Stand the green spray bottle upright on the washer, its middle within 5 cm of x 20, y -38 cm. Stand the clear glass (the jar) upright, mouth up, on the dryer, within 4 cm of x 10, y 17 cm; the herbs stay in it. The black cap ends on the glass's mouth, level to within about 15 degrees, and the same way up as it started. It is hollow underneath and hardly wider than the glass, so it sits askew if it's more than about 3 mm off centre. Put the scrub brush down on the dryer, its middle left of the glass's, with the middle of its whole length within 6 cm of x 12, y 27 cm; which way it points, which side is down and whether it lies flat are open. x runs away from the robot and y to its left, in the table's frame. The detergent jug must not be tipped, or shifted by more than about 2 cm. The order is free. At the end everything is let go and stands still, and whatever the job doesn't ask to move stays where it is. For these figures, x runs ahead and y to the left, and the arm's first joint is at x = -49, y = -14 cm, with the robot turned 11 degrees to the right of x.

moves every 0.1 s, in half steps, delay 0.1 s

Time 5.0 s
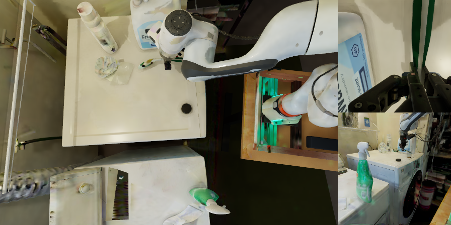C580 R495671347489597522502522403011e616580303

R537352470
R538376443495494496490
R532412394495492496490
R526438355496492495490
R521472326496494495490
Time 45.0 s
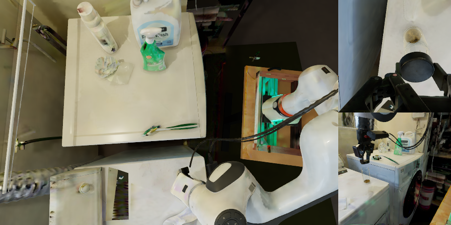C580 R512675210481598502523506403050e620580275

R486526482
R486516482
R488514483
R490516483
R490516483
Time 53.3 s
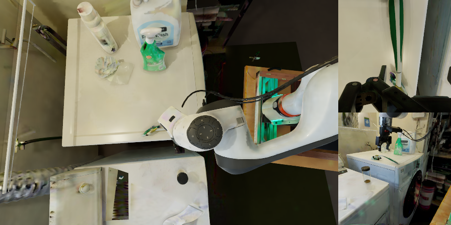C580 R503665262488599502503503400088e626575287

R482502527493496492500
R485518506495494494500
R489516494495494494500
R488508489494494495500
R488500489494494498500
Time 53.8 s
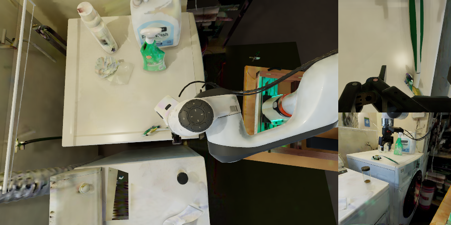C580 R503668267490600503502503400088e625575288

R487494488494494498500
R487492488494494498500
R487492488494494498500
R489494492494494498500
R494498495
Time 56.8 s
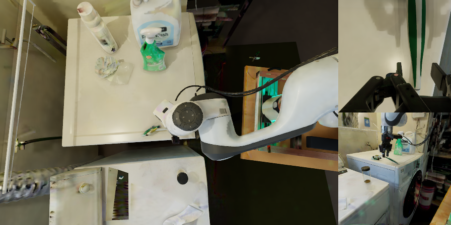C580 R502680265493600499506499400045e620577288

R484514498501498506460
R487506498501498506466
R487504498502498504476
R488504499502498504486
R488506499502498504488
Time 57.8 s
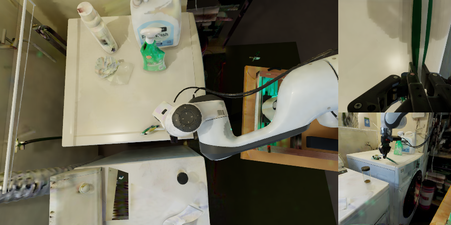C580 R500680264491600499507500400012e619578287

R512444417
R522446384
R529454354504506495490
R531462338504506495490
R530468333504506495490
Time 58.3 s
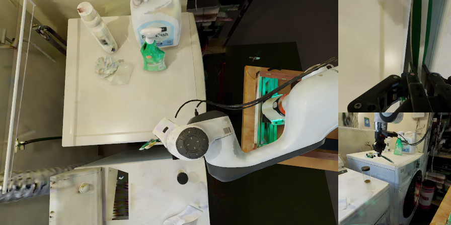C580 R503673242490599498509499400012e619579283

R523476332504506495490
R518486333504508495490
R512494334504508495490
R504512338506508495490
R499528342506508495490
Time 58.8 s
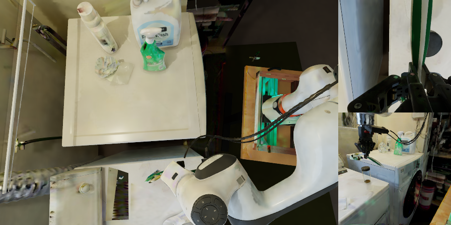C580 R509671209490599498509499400012e615583274

R486562355506508495490
R478590369504508495490
R471610398504508495490
R469618422505508496490
R470602447503506500490
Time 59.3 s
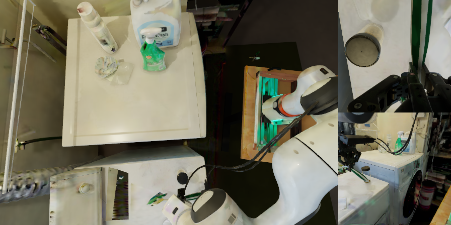C580 R509687186493600500509501400012e605595263

R472582464502506501490
R478554479502506501490
R486534489502506501490
R488512493502506501490
R491498496503506502490
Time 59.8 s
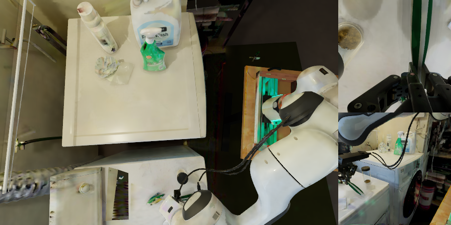C580 R506701182493600500508501400012e599603258

R492492497503506502490
R492490497503506502490
R494492498503506502490
R496494499503506502490
R497496500
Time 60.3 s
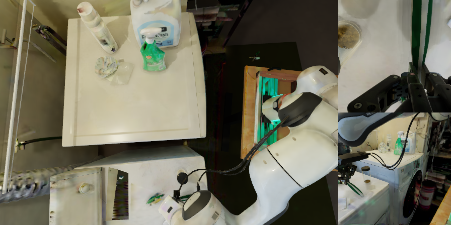C580 R506700182492600500507501400012e599604258

hold
hold
hold
hold
hold
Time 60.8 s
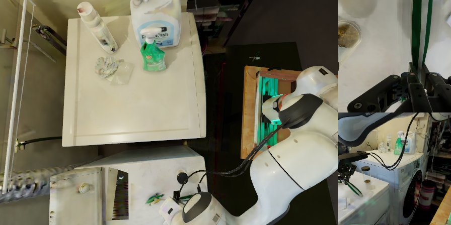C580 R505700182492600501505502400012e599604257

hold
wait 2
R500504500
R501512498
R501514498
R500518500
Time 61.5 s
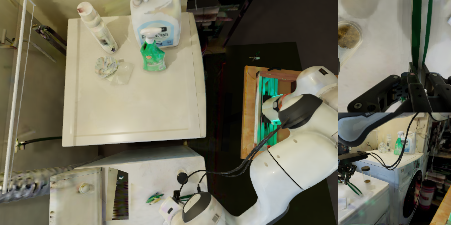C580 R505701182492600502505502400012e599604257

R498518499
R497516498
R498520496
R498526496
R500500500500500500490
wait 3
R500500500500500500530
R500500500500500500530
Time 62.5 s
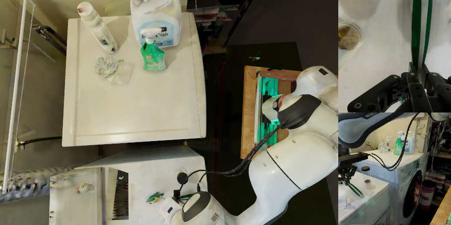C580 R506702182493600502505503400013e599605257

R500500500500500500530
R500500500500500500520
R502484501500500500524
R503466500500500500514
R506432499500500500529
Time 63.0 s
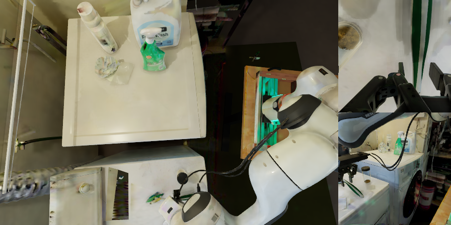C580 R505701182492600502505503400051e599604257

R508404499500500500521
R514384501500500500528
R519376502498498499522
R520396500498498499516
R520420500498498496507
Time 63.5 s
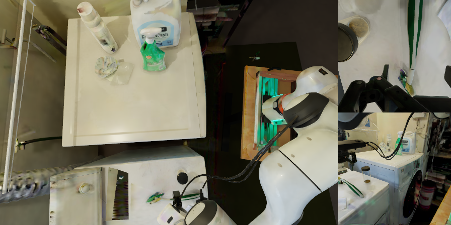C580 R505683182491599504504504400084e602601258

R518456499498498496500
R515480496496496495500
R514496495496496495500
R512498497496496495500
R512498497496496495500
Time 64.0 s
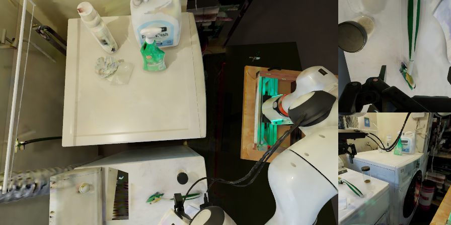C580 R506677182491599504504505400088e603599258

R512498497495496496500
R511498496495496496500
R508498499
R506498502
R504498505
R504498505
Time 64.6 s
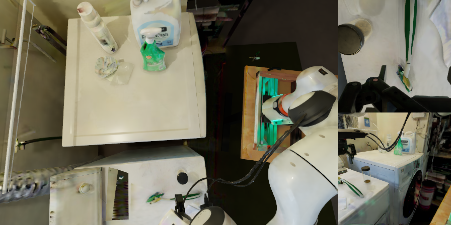C580 R507677181493600502505503400088e603599258

R502498504
hold
hold
hold
hold
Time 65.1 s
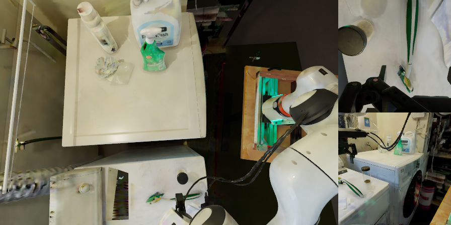C580 R508677182493600502506503400088e603598259

hold
hold
hold
hold
hold
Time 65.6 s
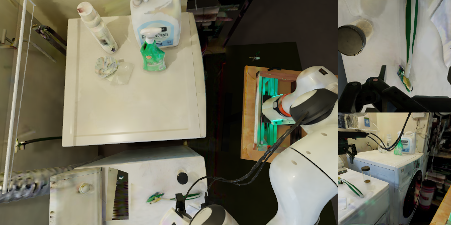C580 R507677182493600502506502400088e604598259

hold
hold
hold
hold
hold
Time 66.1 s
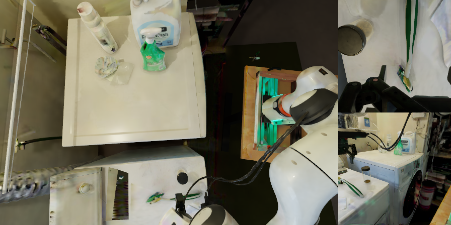C580 R507677182493600502506502400088e604598259

hold
hold
hold
hold
hold
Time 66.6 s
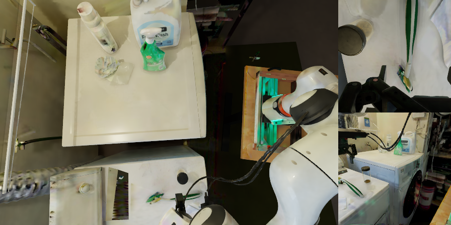C580 R507677182493600502506502400088e604598259

done
